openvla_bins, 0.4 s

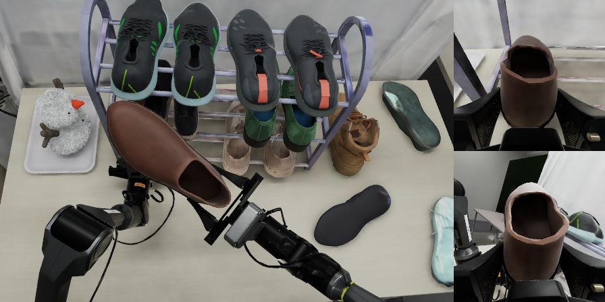R -41 69 742, -78 -61 10, 62 -79 3, 73. L -237 7 1071, -6 -68 73, 99 3 11, 72. Camera 1046, 9 -44 -90

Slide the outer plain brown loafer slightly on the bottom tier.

128 128 128 128 128 128 84 126 126 129 127 134 138 81
